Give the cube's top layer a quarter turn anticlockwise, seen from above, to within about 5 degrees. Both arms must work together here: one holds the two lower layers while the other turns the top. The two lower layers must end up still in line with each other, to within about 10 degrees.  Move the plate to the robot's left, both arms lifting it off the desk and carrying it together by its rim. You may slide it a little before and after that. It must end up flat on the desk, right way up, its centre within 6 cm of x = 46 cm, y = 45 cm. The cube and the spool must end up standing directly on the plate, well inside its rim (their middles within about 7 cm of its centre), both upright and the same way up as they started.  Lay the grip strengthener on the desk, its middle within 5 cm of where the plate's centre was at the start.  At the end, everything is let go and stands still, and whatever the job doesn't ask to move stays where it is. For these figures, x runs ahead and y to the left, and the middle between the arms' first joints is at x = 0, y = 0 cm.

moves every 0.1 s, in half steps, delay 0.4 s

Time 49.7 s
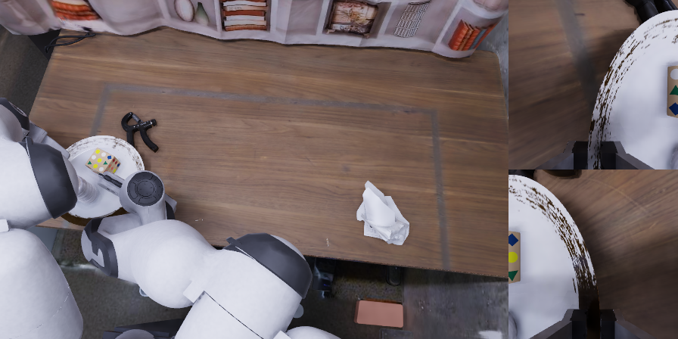C569 R422743321464591519582541460009e498626250 L368742349536592483583460460008e414622288

R477518512 L484520501498500498500
R485518513 L490520501
R485514509 L488518499
R487510507 L490512497
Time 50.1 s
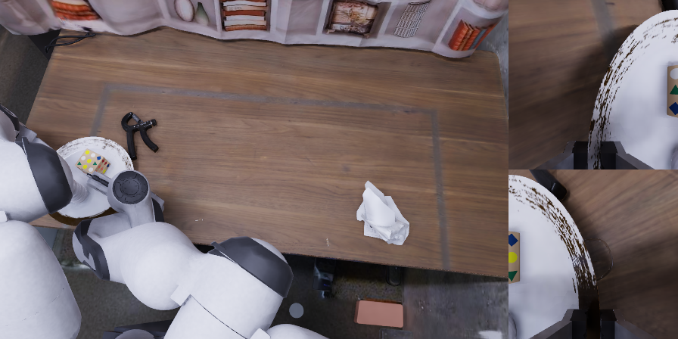C569 R414747322464592518582540460009e493633250 L360747350536592482583460460008e409627290

R493504507 L496506498
R497508506 L498508498
R499510506 L498510498
R499514506 L498514498
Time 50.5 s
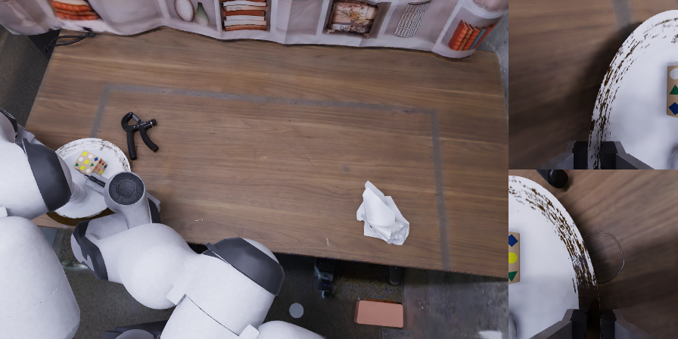C569 R411751323464592518582540460009e491637251 L357751350536592482583460461008e407631292

R499514506 L496514500
R499508506 L496508500
R501502506 L496502498
R500498504
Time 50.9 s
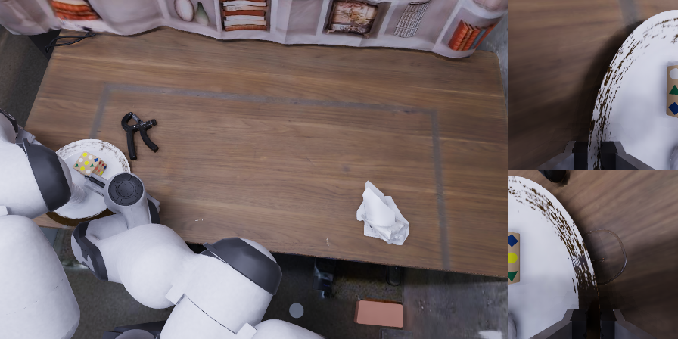C569 R410753323464592518582540460009e490639251 L356753350536591482583460461008e406633292

R500498504
R502500504
R502500504
R502500504
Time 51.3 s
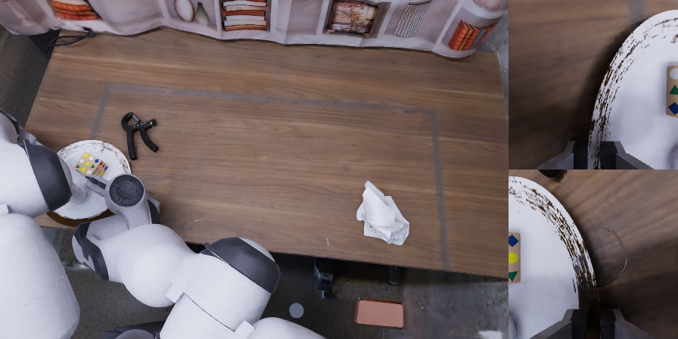C569 R410754323464592518582540460009e490640251 L356754351536591482583459461008e406634293

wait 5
R500498500 L500498500
R502496500 L498496502
R502494498500498500514 L498494502500500500514
R504492498 L498494502
R506490495 L498492504
R501488492500498500490 L501490506500498498489
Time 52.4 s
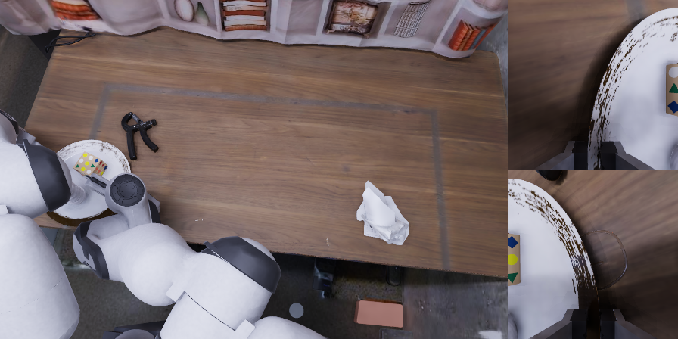C569 R410754324464591519582541460009e490640252 L356754350536591482582459461008e405634293

R503484490500498500494 L499484508500498498494
R505480489 L497480508
R515466485498498498540 L499464510500496502540
R522454482498498498540 L503454512500492504540
